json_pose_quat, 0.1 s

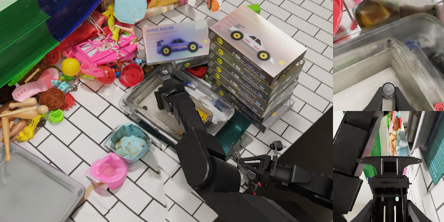R 302 -7 85, 87 50 0, 0 -1 -100, 35. L 685 -40 21, 72 -26 -64, -34 -94 0, 13. Camera 122 459 1151, 38 -34 -86, -67 -74 0
{"right": {"position": [0.302, -0.007, 0.085], "rotation": [0.610, -0.614, 0.354, -0.355], "gripper": 0.035}, "left": {"position": [0.685, -0.040, 0.021], "rotation": [0.072, 0.892, -0.158, 0.417], "gripper": 0.013}}

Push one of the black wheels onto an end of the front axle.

{"right": {"rotation": [0.610, -0.613, 0.354, -0.356], "gripper": 0.000}, "left": {"position": [0.689, -0.041, 0.034], "rotation": [0.073, 0.890, -0.162, 0.421], "gripper": 0.000}}
